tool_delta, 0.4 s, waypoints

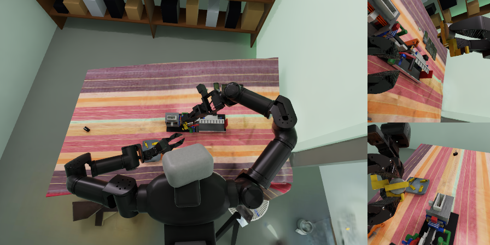R -12 995 311, -66 72 -22, 68 69 23, 39. L -27 1103 245, 78 38 50, 50 11 -86, 22. Camera 1286, -1 96 30, 100 2 0

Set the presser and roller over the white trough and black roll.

R500500500500500500461 L551489428505554488501
